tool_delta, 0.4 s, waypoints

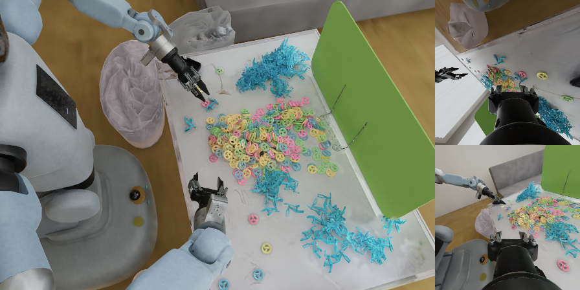R -29 896 366, -4 58 82, 96 25 -13, 63. L -42 936 681, 65 57 -51, 19 53 83, 63. Camera 1005, 0 89 46, 100 0 0

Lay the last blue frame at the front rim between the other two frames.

R500500500500500500501 L513514501491505551501
